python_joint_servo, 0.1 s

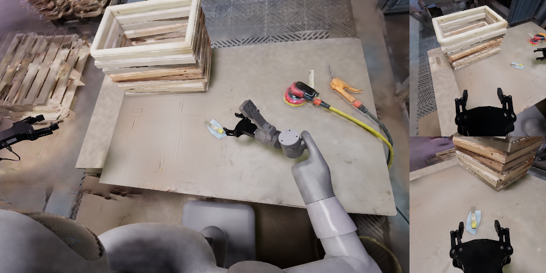R joints 12 47 -24 -94 35 19 38, 483 -135 143, 50 76 -43, 82 -57 -4, 71. L joints -101 115 75 -114 -72 56 -41, 358 417 424, 74 -32 -59, -39 -92 1, 71. Camera 149 -200 861, 35 22 -91, 8 -98 -20
right.servo_j([0.213, 0.820, -0.421, -1.646, 0.618, 0.326, 0.662])
right.gripper.move(0.071)
left.servo_j([-1.762, 1.999, 1.315, -1.992, -1.261, 0.971, -0.707])
left.gripper.move(0.071)

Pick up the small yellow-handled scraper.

right.servo_j([0.305, 0.825, -0.597, -1.587, 0.645, 0.256, 0.601])
